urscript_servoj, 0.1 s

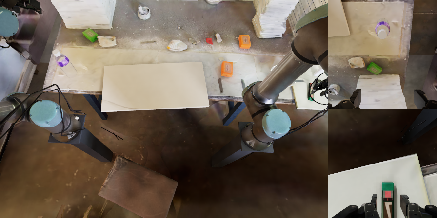R joints 17 -88 130 -132 -90 -58, 246 -848 67, 0 0 -100, 26 96 0, 43. L joints 72 -127 112 -103 -81 -16, 372 561 424, 48 0 -88, 0 100 0, 88. Camera -311 -25 1015, 41 1 -91, 4 -100 1
servoj([0.3031, -1.5391, 2.2691, -2.2986, -1.5695, -1.0039]) # right
rq_move(129) # right
servoj([1.2574, -2.2145, 1.9539, -1.7962, -1.4218, -0.2785]) # left
rq_move(0) # left

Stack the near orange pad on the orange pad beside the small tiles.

servoj([0.3049, -1.5854, 2.2342, -2.2175, -1.5695, -1.0021]) # right
rq_move(12) # right
